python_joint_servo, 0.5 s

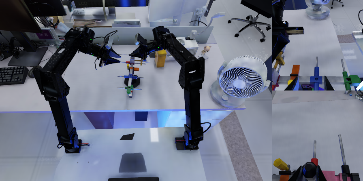R joints 15 125 116 -42 -57 -47, 471 -20 203, 8 89 -45, 99 -10 -3, 17. L joints -12 112 112 -72 64 73, 368 59 269, -10 -91 -40, -99 10 1, 30. Camera -195 -25 835, 54 0 -84, -3 -100 -1
right.servo_j([0.268, 2.183, 2.021, -0.739, -0.990, -0.818])
right.gripper.move(0.017)
left.servo_j([-0.214, 1.960, 1.953, -1.261, 1.120, 1.274])
left.gripper.move(0.030)

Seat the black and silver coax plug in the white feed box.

right.servo_j([0.302, 2.016, 1.701, -0.371, -0.827, -0.522])
right.gripper.move(0.000)
left.gripper.move(0.031)
